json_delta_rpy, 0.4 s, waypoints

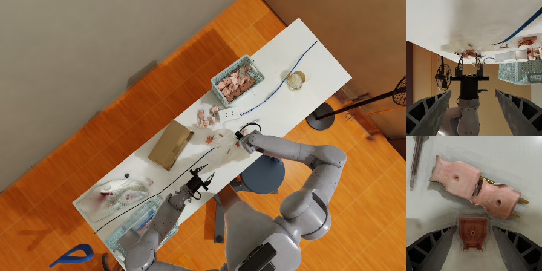R 253 -282 16, 0 0 -100, -100 0 0, 45. L 265 -43 103, 0 -98 -22, 100 0 0, 55. Camera 394 -83 1129, 3 -5 -100, -65 -76 1

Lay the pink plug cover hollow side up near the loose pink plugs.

{"right": {"position": {"x": 1.3, "y": -1.9, "z": 11.1}, "rotation": {"roll": 0.0, "pitch": 0.1, "yaw": -0.5}, "grip": 0.58}, "left": {"position": {"x": 0.2, "y": 0.0, "z": 0.1}, "rotation": {"roll": 0.0, "pitch": 0.0, "yaw": -0.1}, "grip": 0.71}}
